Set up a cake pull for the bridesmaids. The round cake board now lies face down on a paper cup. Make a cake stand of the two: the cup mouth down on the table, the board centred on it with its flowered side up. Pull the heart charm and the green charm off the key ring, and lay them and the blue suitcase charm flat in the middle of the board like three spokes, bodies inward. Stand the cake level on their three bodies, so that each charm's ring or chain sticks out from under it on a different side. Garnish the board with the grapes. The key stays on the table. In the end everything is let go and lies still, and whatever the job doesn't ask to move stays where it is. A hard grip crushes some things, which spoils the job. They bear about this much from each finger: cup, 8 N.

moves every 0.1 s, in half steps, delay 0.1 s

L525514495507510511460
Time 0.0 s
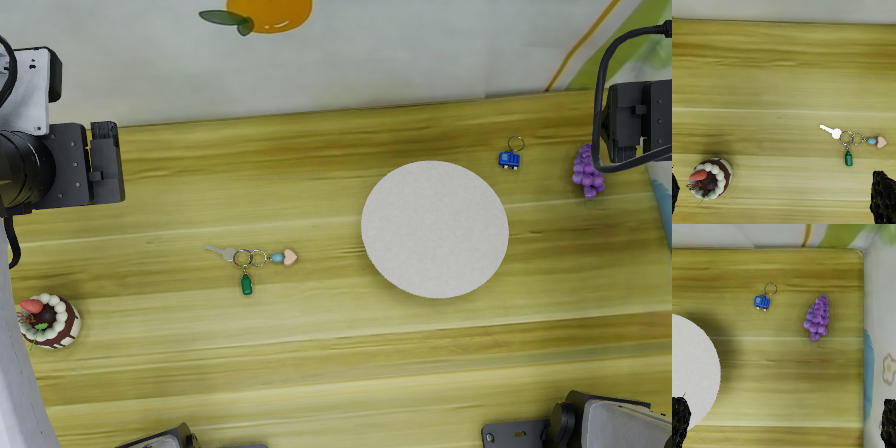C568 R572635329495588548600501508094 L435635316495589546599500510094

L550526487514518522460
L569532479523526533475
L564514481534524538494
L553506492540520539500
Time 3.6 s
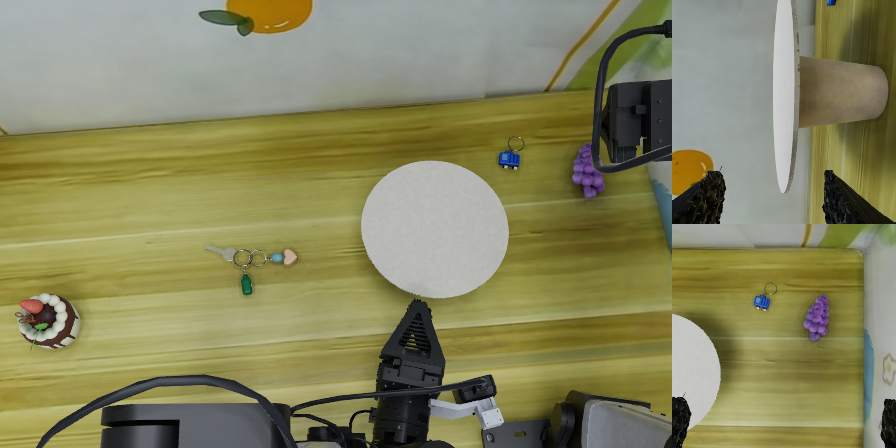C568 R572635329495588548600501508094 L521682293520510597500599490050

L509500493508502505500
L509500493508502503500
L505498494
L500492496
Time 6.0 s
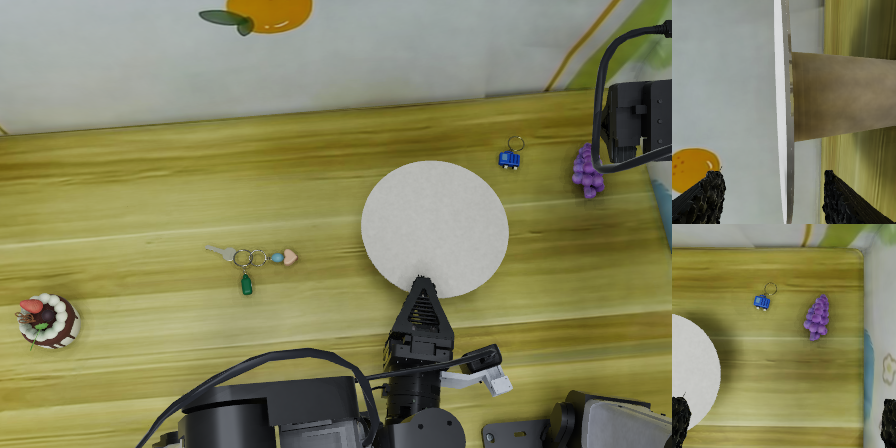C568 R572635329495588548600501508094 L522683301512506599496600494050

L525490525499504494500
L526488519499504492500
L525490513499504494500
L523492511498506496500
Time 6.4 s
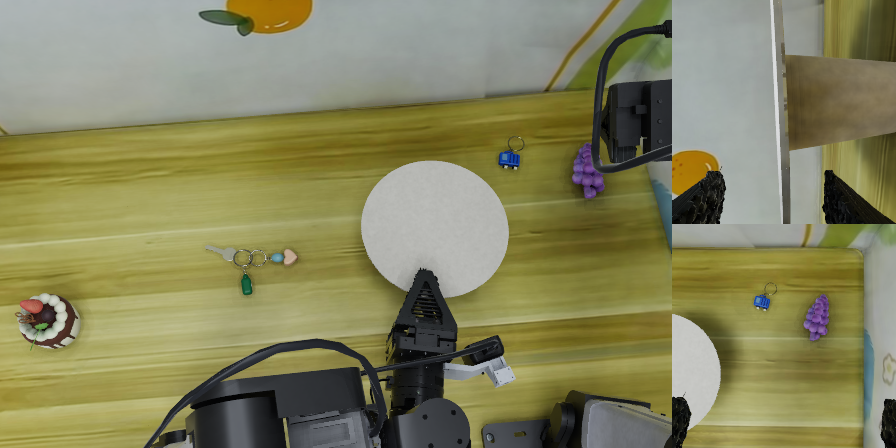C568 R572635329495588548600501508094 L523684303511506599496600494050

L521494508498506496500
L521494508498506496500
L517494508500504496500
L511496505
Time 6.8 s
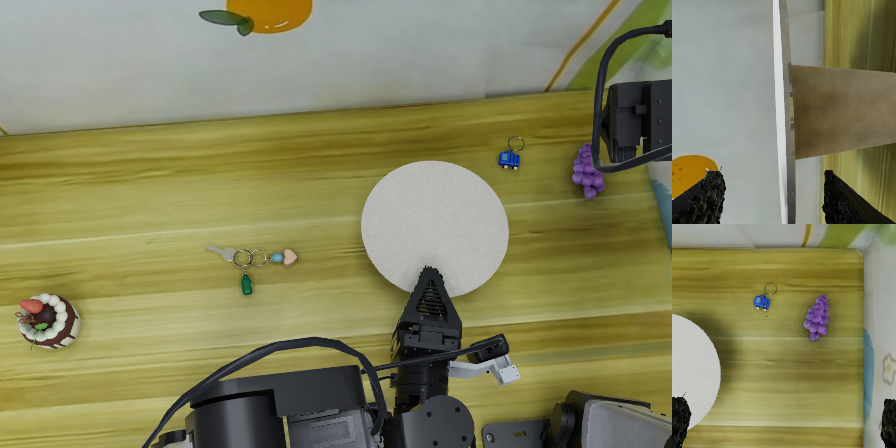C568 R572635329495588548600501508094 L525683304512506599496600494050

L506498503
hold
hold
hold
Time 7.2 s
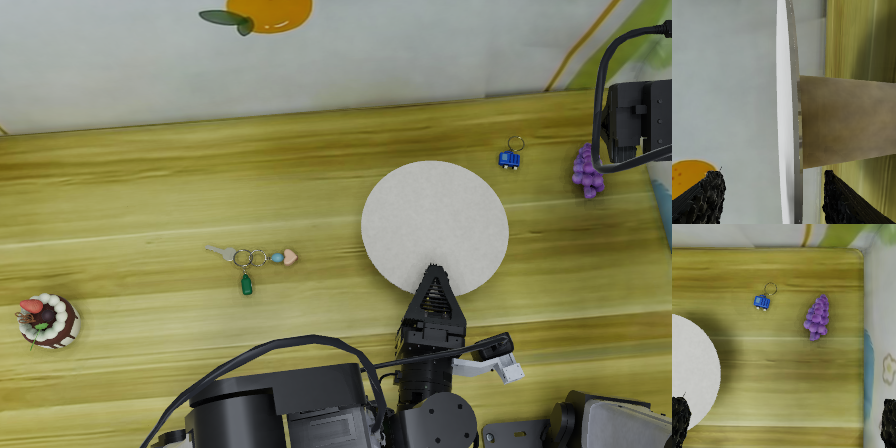C568 R572635329495588548600501508094 L526683304513506599497600494050

hold
hold
L498496500500500498460
L500492500500500498460
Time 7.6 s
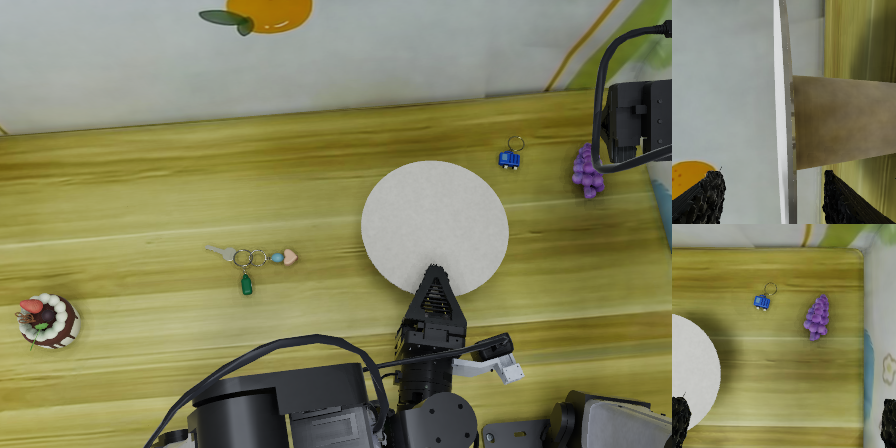C568 R572635329495588548600501508094 L526683304513506599496600494030

L498492500500500498470
L498494500500500498489
L500494500
L498494500
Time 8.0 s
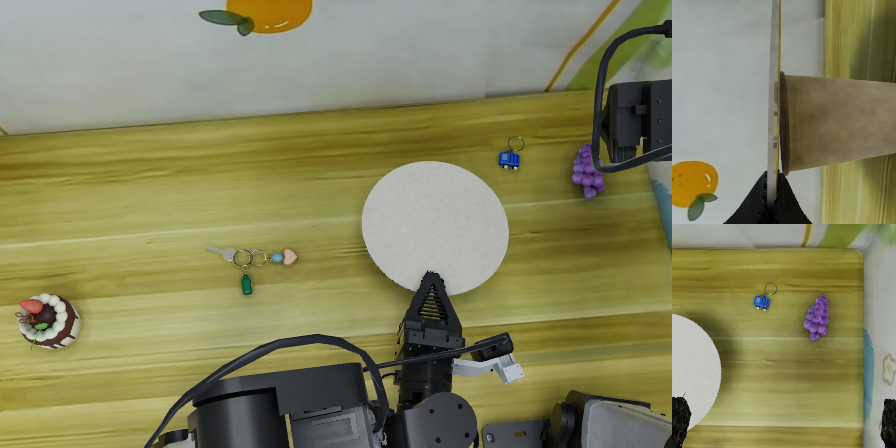C568 R572635329495588548600501508094 L526683304513506599496600494003

L498492500
L498494500
L498494500
L500494500
L500494500
L500494500
L500494500
L498496500
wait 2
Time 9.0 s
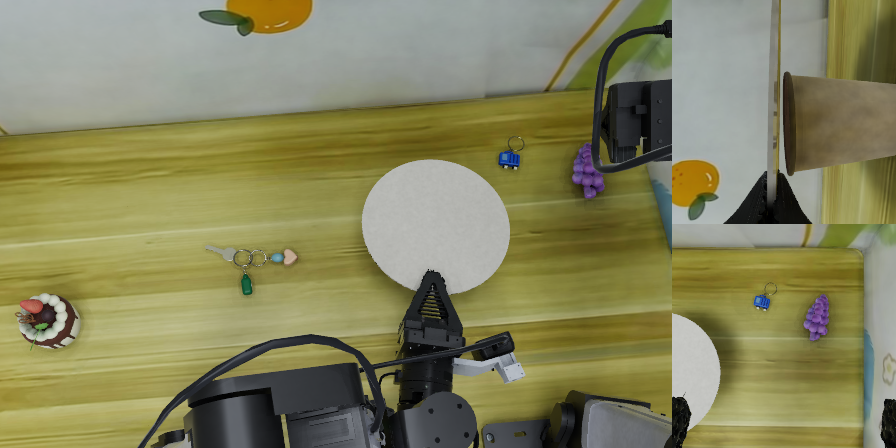C568 R572635329495588548600501508094 L526682304513506599498600494003

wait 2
L500486500
L500472500
L485448504
L473434509500496502497
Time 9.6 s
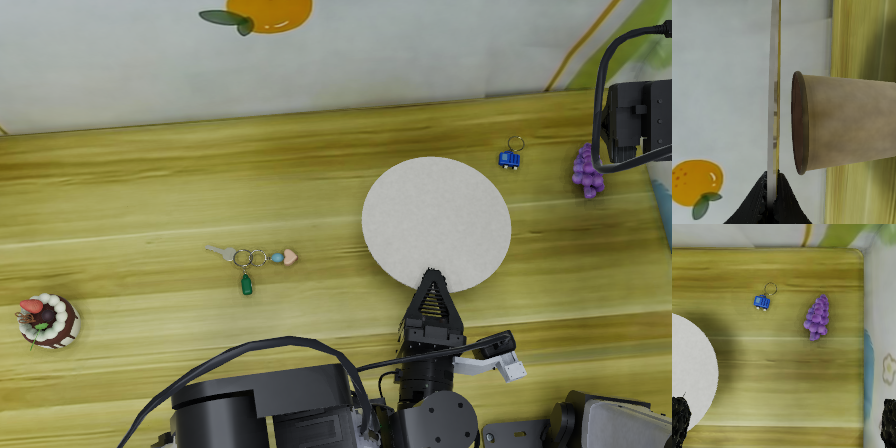C568 R572635329495588548600501508094 L526678305514505599499600495003

L469444509
L453462511497496510497
L442478512494496515497
L430480516494494515497
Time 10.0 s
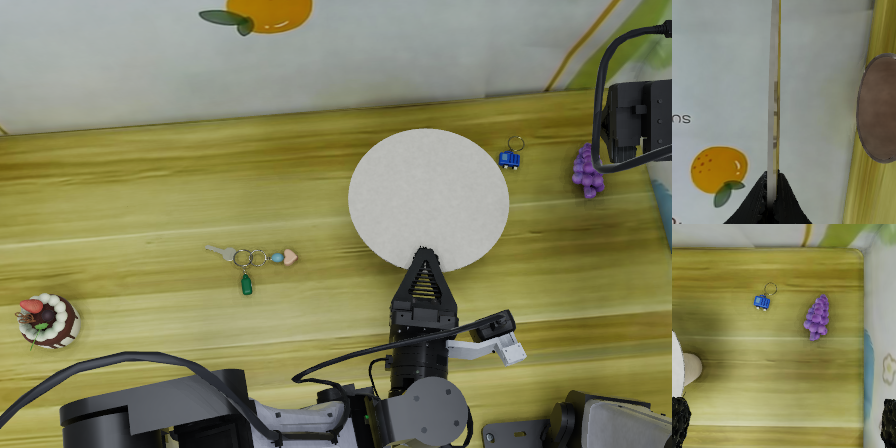C568 R572635329495588548600501508094 L520666307511504599503600496003

L449490510495496511497
L451492511495498511497
L448494512494498513497
L436482517494496513497
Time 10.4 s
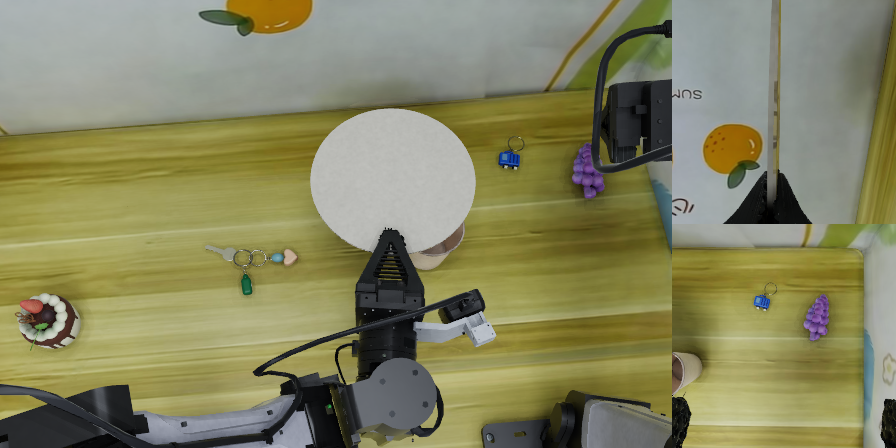C568 R572635329495588548600501508094 L511659309507505600503600495003

L453486511495498510497
R475500487504504500500 L457488509495498511497
R448500476508506499500 L454490513492498515497
R428498464512510499500 L442480518494496513497
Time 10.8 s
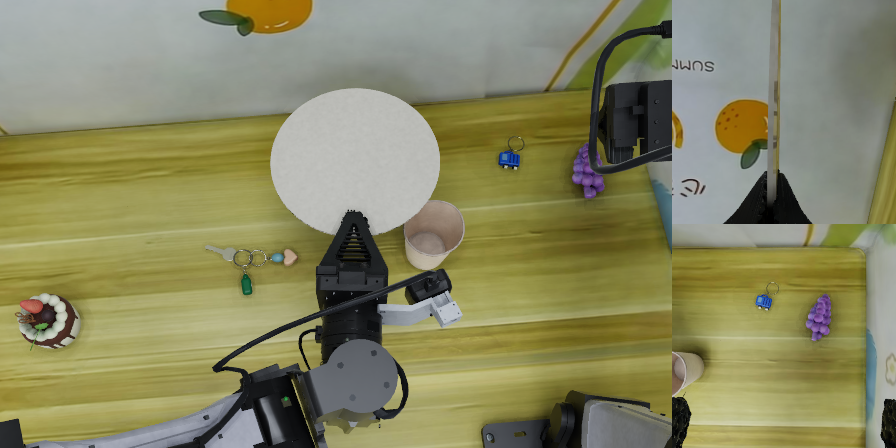C568 R570636328495588547600501509094 L501653312504505600503600495003

R453488473514512500500 L458482514495498510497
R466500480518520500500 L462478512495500510497
R468520484518524498500 L462474516495502511497
R454538481518522498500 L447454520495498508497
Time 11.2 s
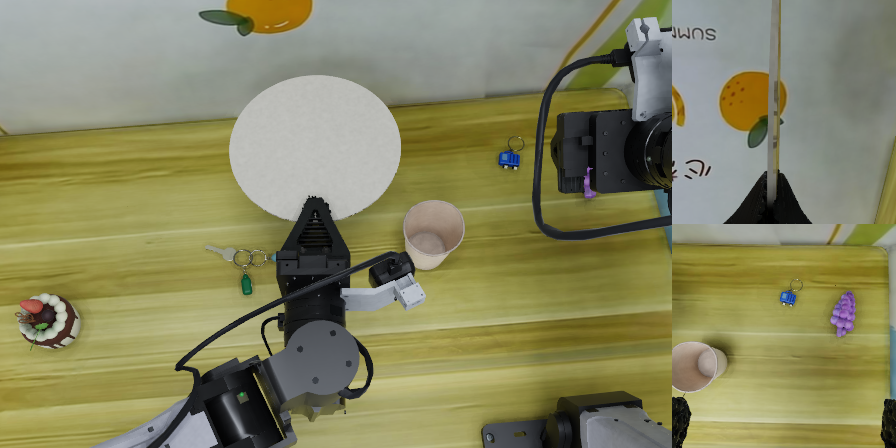C568 R559637322495586551600501509094 L491649314500507600501600493003

R471518491518522500500 L466452514
R482520500522526500500 L470452515498502504497
R480530502524526501500 L466458518495502506497
R469550493524522501500 L447450522497498506497
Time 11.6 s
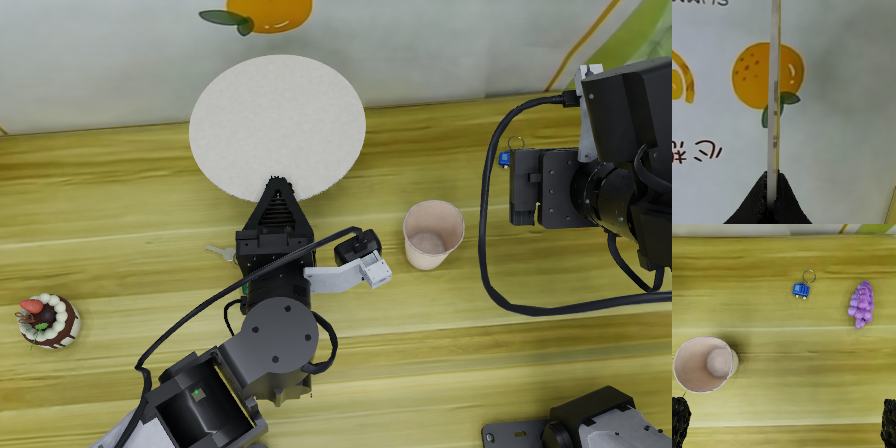C568 R552645318499584554600499505094 L482643317496508600501600492003

R480528500522522500500 L464452514
R481524504526524503500 L493466507501504472497
R477530506528526503500 L514484504502506444497
R468550494526524503500 L516488504505502418497
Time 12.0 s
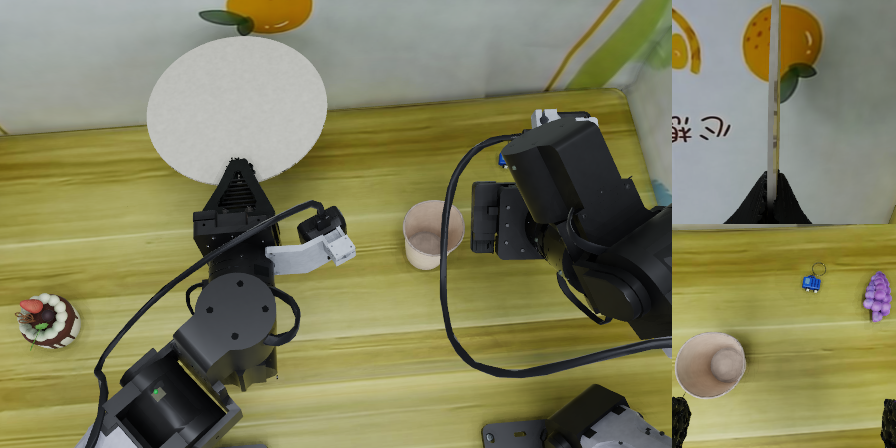C568 R546654315502581559600497501094 L474639319493509599506599492003

R469552493526526503500 L511484505507498402497
R468548496530528505500 L510480505510494392497
R466548498530528505500 L508478505510492388497
R466552498530528503500 L506476505511492386497
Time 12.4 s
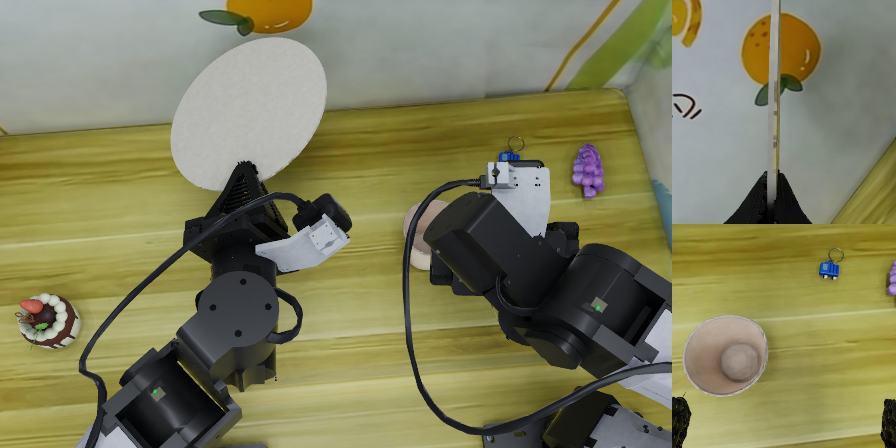C568 R539665311506577564600496496094 L476640319495510599546589493003

R466554498530528503500 L506476505511492386497
R470550497530526505500 L506476505510492390497
R482530502525522507500 L506476505509494415497
R485520504523520507500 L506476505508494426497
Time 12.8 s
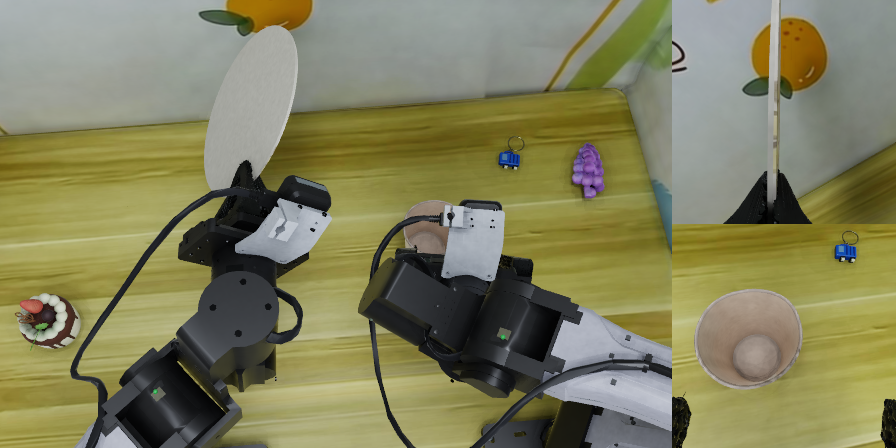C568 R532676308511572569599495489094 L476639319495510599582557498003

R487516505522518504500 L506476505507496434497
R488520501520514500500 L506476505507496440497
R494520497516512498500 L506476505508496447497
R498514500516510500500 L506476505507496454497
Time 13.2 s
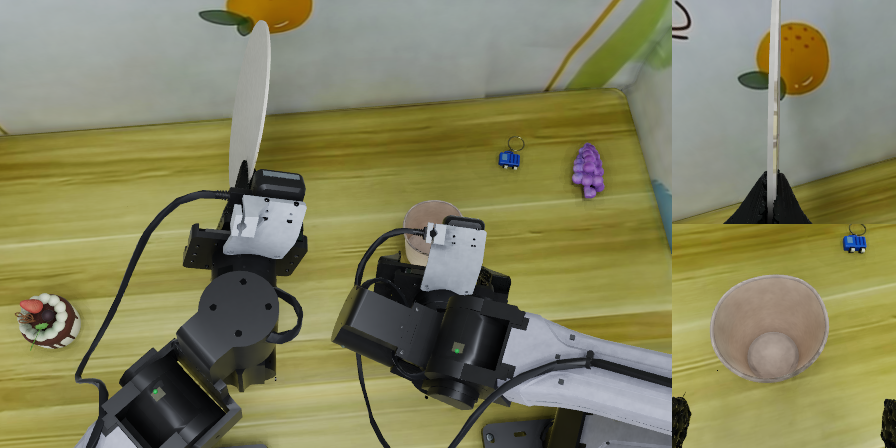C568 R527681307514568572598499483094 L476639319495510599596528502003

R502510502514510498500 L504476504506498460497
R504508500515508496500 L504476504508498467497
R504508500513506495500 L506476505507498469497
R504508500513506495500 L506476505507498471497
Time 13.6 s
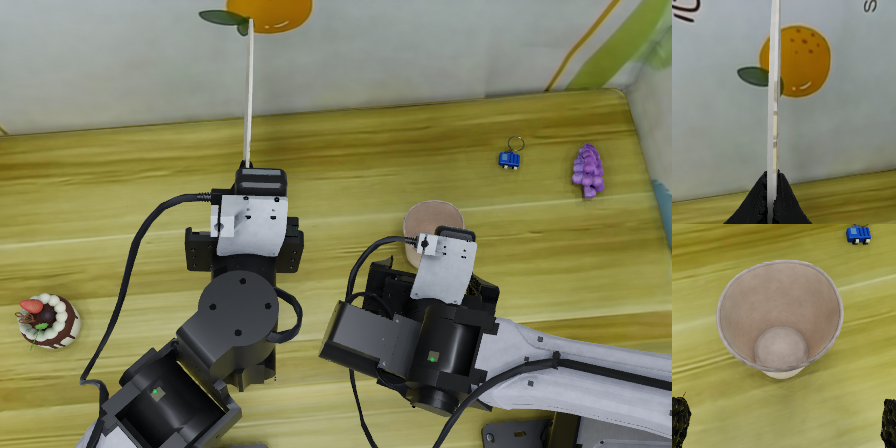C568 R525684306515567573598501480094 L476639319495510599599515503003

R506508501513506493500 L506476505507498473497
R508504501511504491500 L506476505509494433497
R512498503511504493500 L506474505510492394497
R514494504511502493500 L506476505511488362497
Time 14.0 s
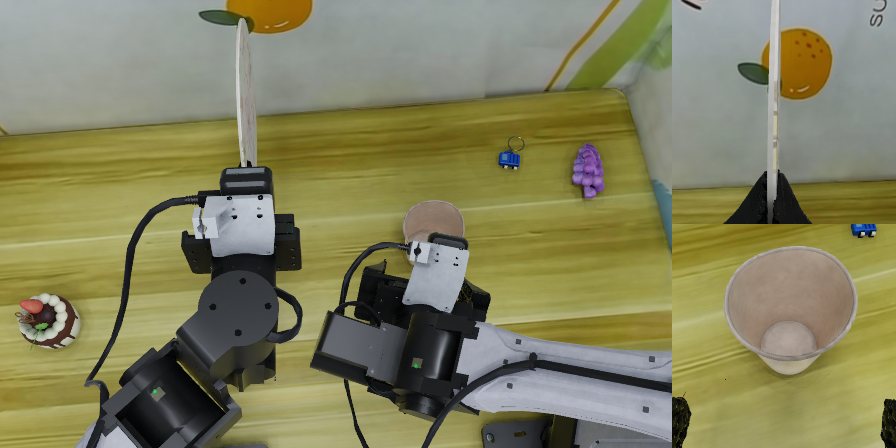C568 R524686306515566574598502478094 L476639319495510599600496505003

R514494504509502493500 L506476505513488346497
R516494504509502491500 L504476504514486339497
R516494504509502491500 L506476503514486337497
R516496502507500491500 L504476504514486335497
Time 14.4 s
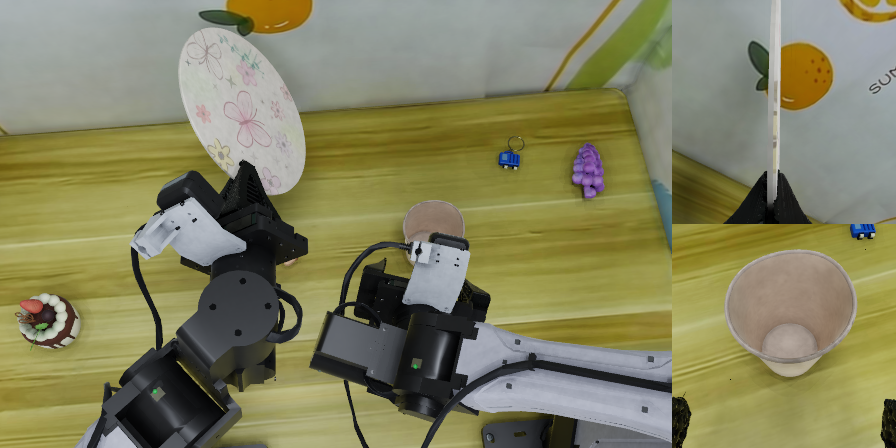C568 R524685306515564575597503477094 L476639319494510599574434511003

R512498501505500492500 L506476505514486335497
R510498499501500492500 L506476503511490379497
R508498499 L506476503509494422497
R506500499 L506476505507498458497
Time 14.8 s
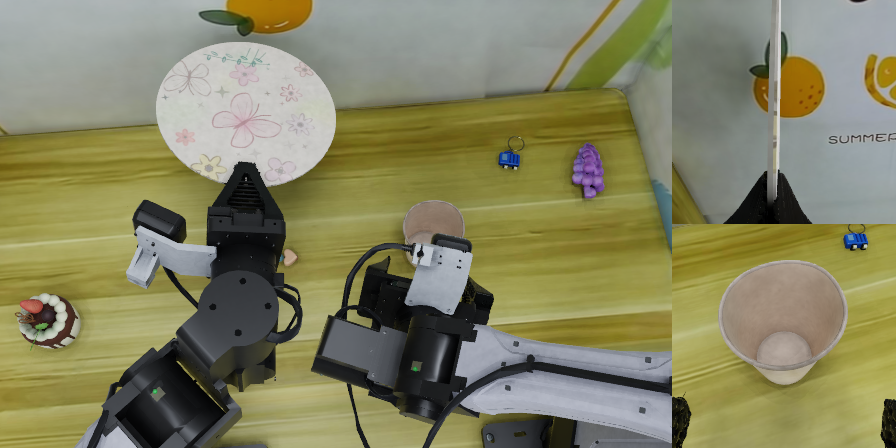C568 R525685307517562577597501477094 L475639319494510599515402511003

L506476505507498477497
L506476503506500487497
L506476505505500490497
L506478503505500494497
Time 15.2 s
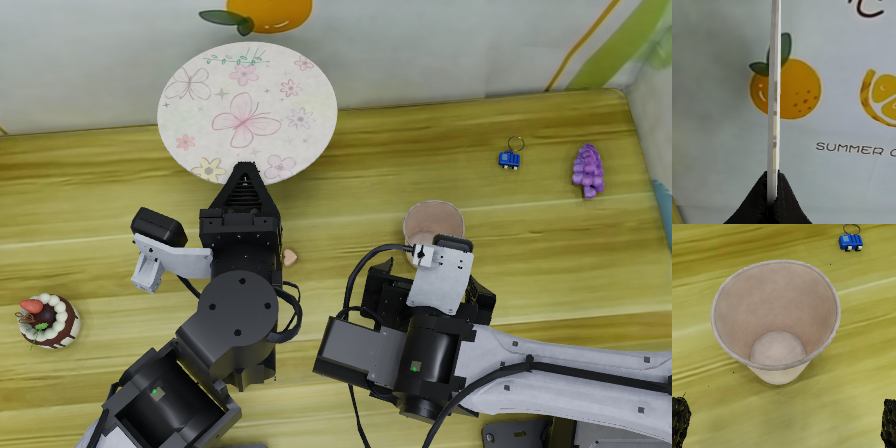C568 R526685306518562577597500477094 L475638319494510599502401510003

L504484502
L502492502
L502496502
L504496502
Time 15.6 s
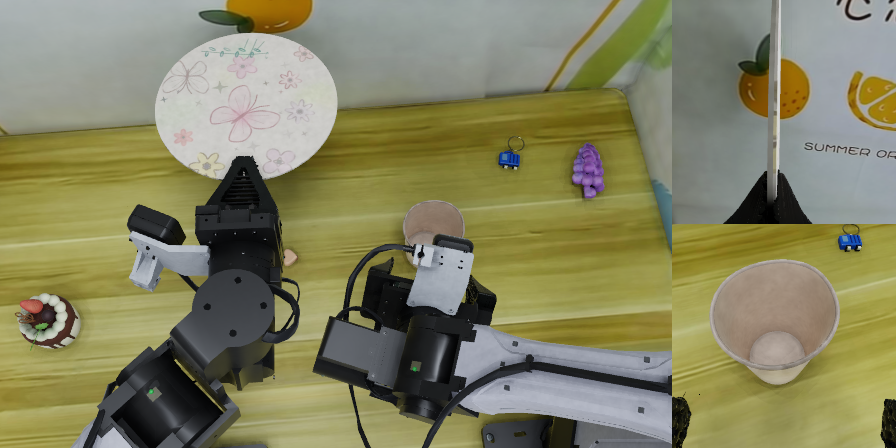C568 R526685306518562577597499477094 L475636319494508599500400508003

L504498500
hold
hold
hold
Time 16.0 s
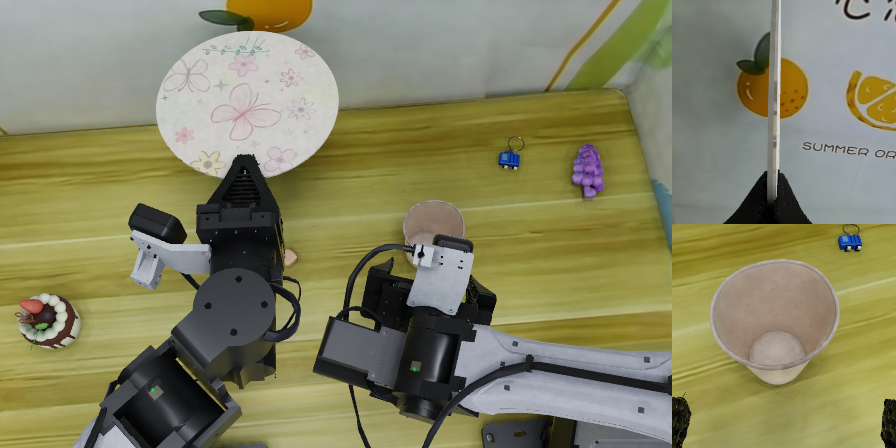C568 R526685306518562577597499477094 L475635319494508600499400508003

R498510516504500500488
R499520530508500501488
R498528540512498499493
R503534545514500500500
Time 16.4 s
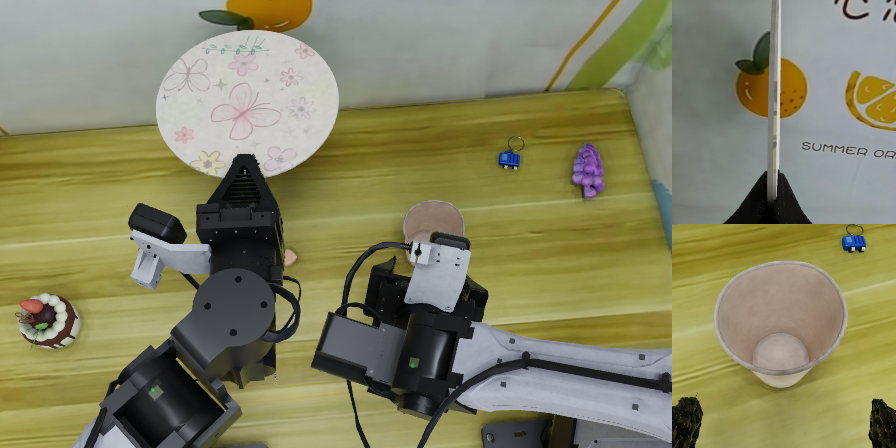C568 R526687309519561577597499477082 L475635319494508600500400508003

R501530544516498500500
R497526544518498502500
R497522544518498502500
R499520542518498502500
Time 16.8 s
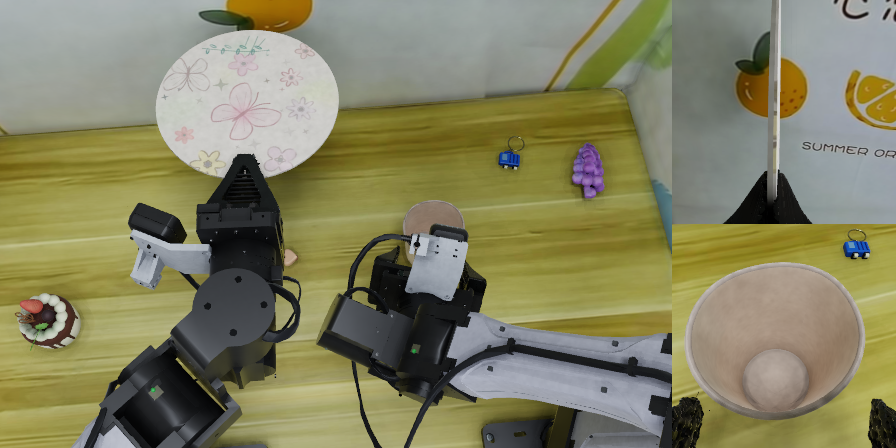C568 R527692314521557580597496477082 L475635319494508600500400508003

R496510532516498504500
R497508528516498504500
R497506526514498504500
R503510525514500502500
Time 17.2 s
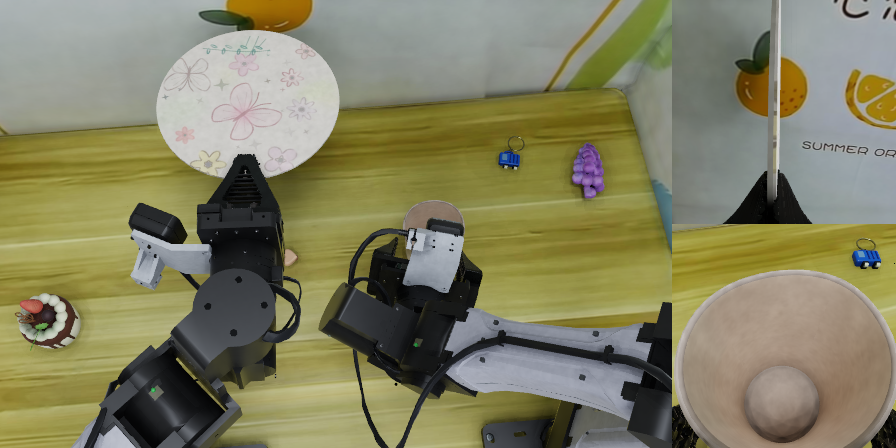C568 R527694317520554582598497478082 L476635319494508600500400508003

R504506519512500503500
R504506519512500503500
R504506521512502503500
R508508521512502501500
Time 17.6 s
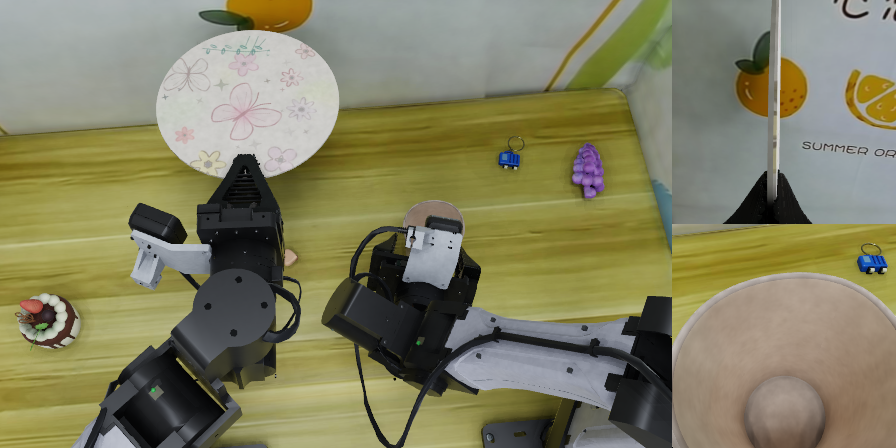C568 R527696320519551584598498479082 L475635319494508600500400508003

R506508519510502501500
R504502515510502503500
R503498510508502505500
R505498507508502505500
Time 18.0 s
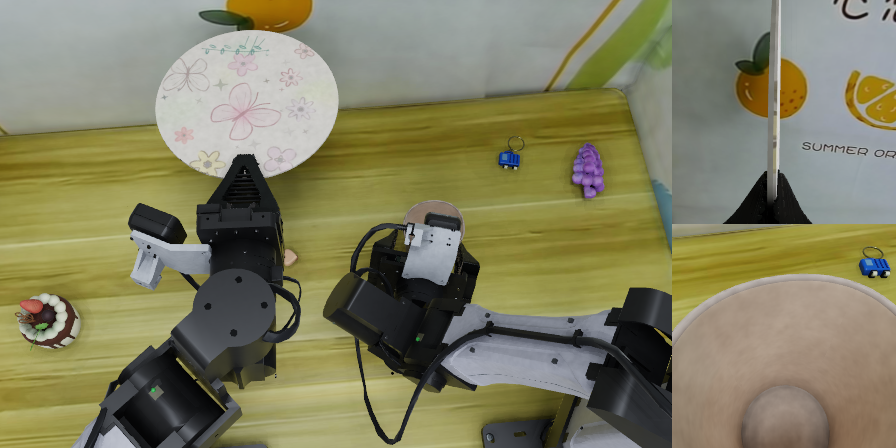C568 R527697321520550584598497479082 L475635319494508600500400508003

R507498507508502503500
R508498505506502503500
R508498505506502503500
R506498505506502503500
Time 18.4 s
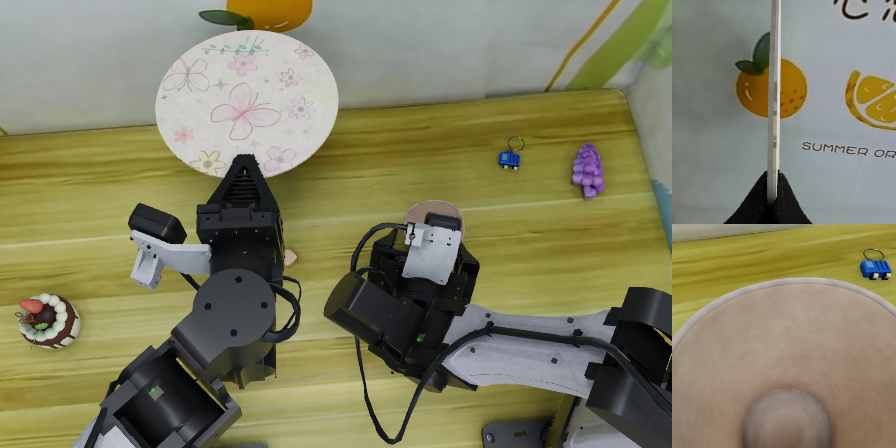C568 R528697322520549585598498479082 L475635319494507600500400508003

R502498504
hold
hold
hold
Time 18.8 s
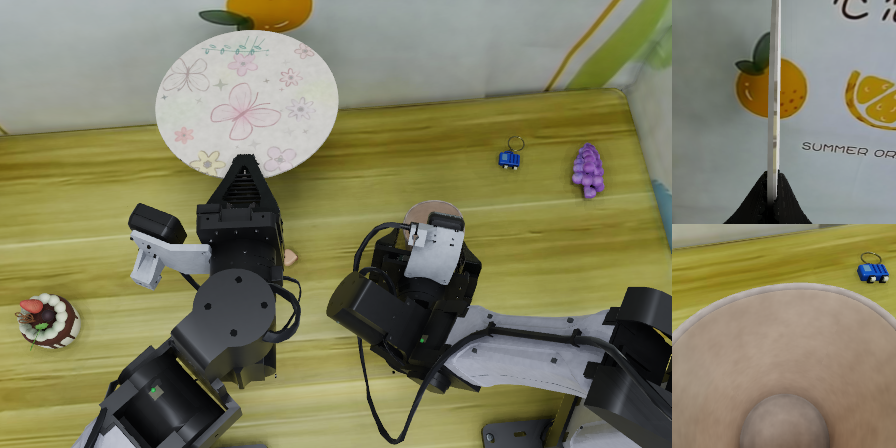C568 R528697322520547586598499478082 L475635319494507600500400508003

hold
hold
R502502498498500500482
R502502498498500500482
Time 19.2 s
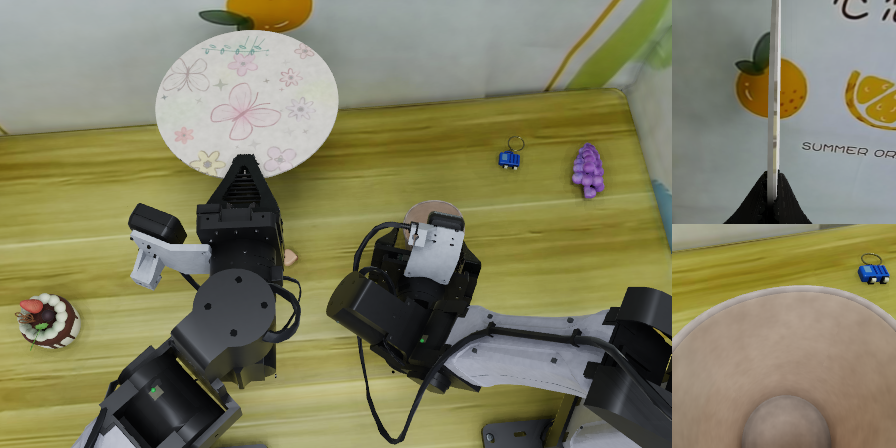C568 R528697322520547586598500478078 L475635319494507600500400508003

R500502498498500500490
hold
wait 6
R498488498483498504500
R498476496467498508500
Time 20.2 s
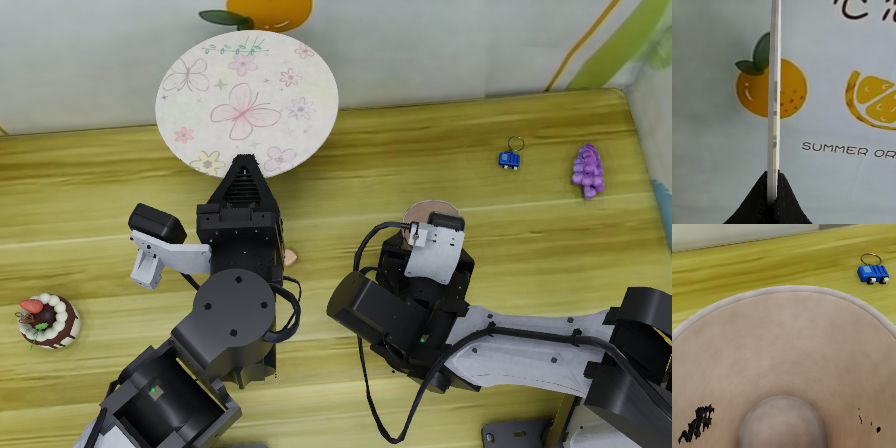C568 R528697322520547586597500478065 L475635319494507600500400508003

R498474496452498513500
R493476493446498516500
R491492487442496514500
R492504479438494511500
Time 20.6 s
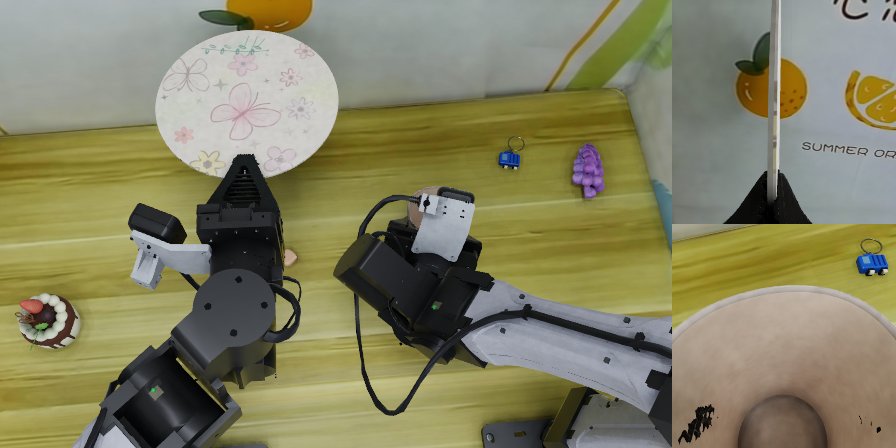C568 R529692324518564575597501475065 L475635319494507600500400508003

R492506477436492513500
R488506477436492515500
R487508476436490515500
R485512474436490515500
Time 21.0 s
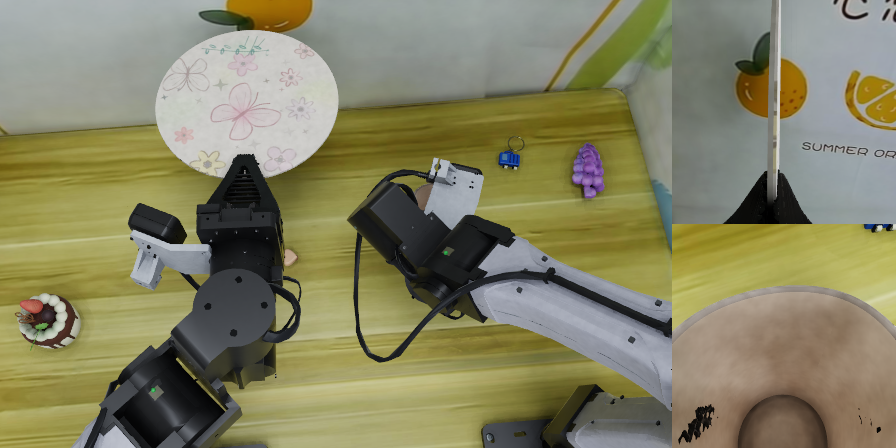C568 R529692323514583554596501473065 L475635319494507600500400508003

R485516472436490515500
R485514474436490517500
R483512474438490519500
R483510474438490519500
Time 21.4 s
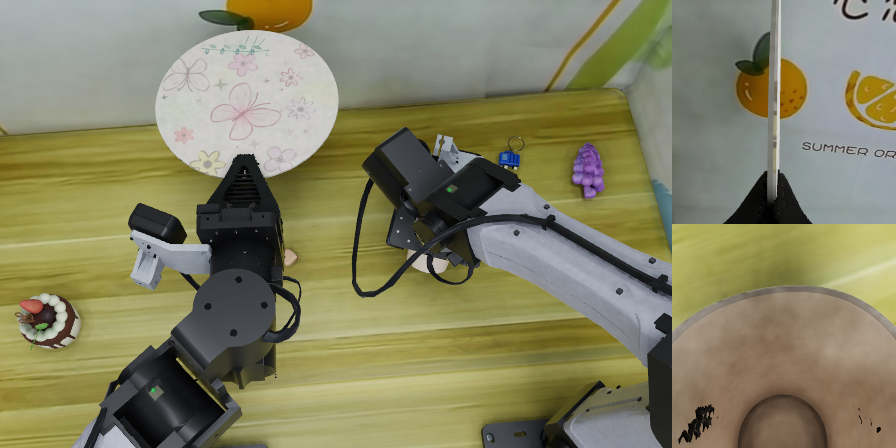C568 R530695322509596528596498473065 L475635319494507600500400508003

R481510472437490521500
R481510472437490521500
R483510470437490521500
R483510470437492521500
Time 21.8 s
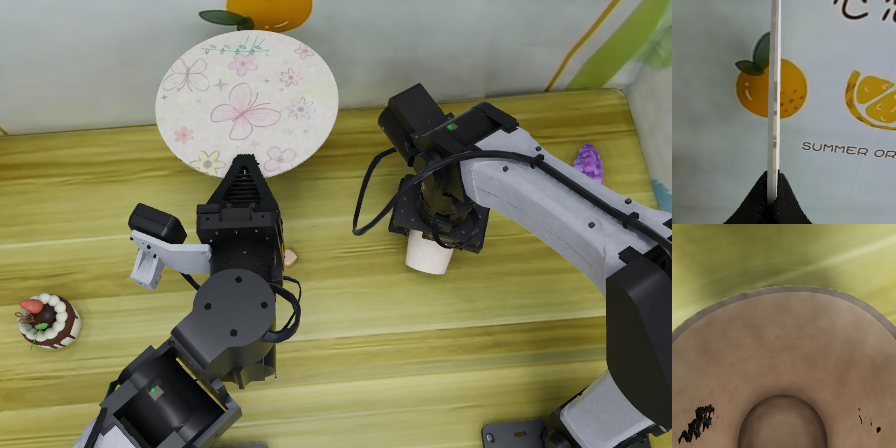C568 R529698322502600497597497474065 L475635319494507600500400508003

R483510470443492522500
R483510468452494519500
R485508468458494517500
R485504472462496516500
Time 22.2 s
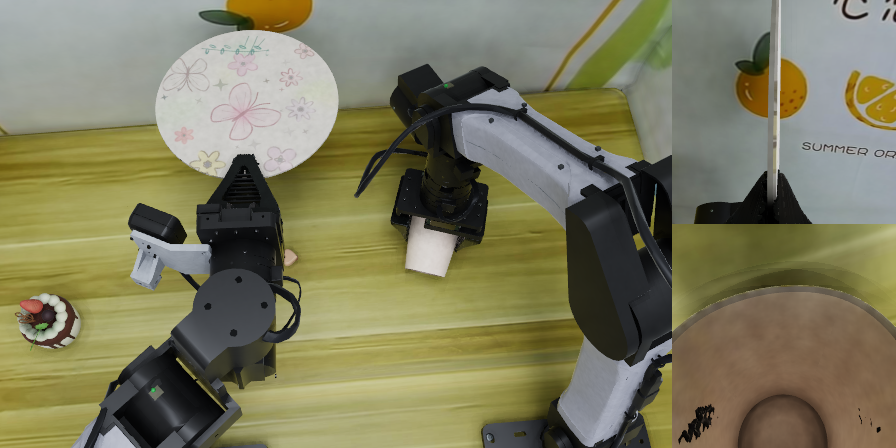C568 R529701321498597477597497476065 L475635319494507600500400508003

R486504478472498515500
R488506481481498512500
R488502481485498510500
R490500483487498509500
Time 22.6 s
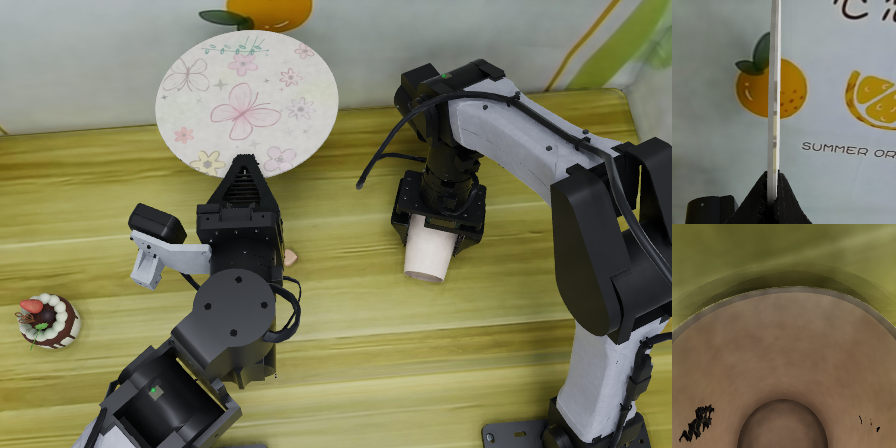C568 R529702320495595469597498477065 L475635319494507600500400508003

R490500483487498507500
R492500483487500507500
R492500483487500507500
R492500483487500507500
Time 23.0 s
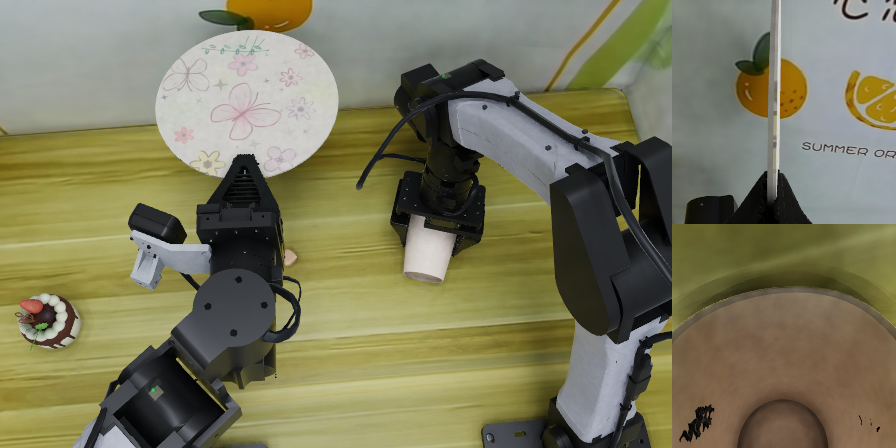C568 R528703320494595468597498477065 L475635319494507600500400508003

R493498487489500505500
R493498489492500503500
R495498493
R496500496
